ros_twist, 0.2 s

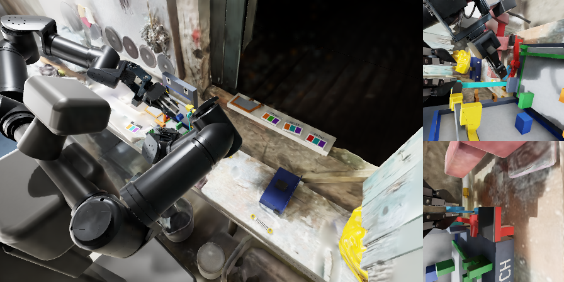R 432 8 65, 75 0 -66, 1 100 1, 10. L 415 76 212, 19 -82 -54, 97 24 -1, 20. Camera 12 -461 824, 48 41 -77, 65 -76 0

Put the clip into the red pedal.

right_twist: {linear: {x: -0.013, y: 0.002, z: -0.005}, angular: {x: -0.01, y: 0.06, z: 0.02}}
right_gripper: {position: 0.000}
left_twist: {linear: {x: -0.001, y: -0.001, z: 0.003}, angular: {x: 0.00, y: 0.00, z: 0.00}}
left_gripper: {position: 0.021}
